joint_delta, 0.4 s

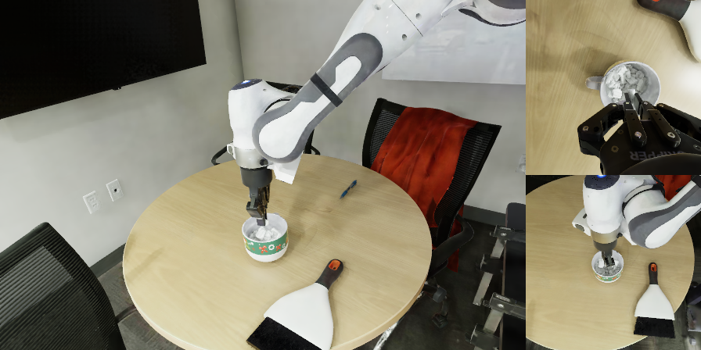R joints -6 52 17 -85 -19 134 -3, 703 96 113, -1 0 -100, -34 94 0, 13. Camera 311 581 587, 53 -69 -48, -82 -57 -10

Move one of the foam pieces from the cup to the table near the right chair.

R473400513386506598505487
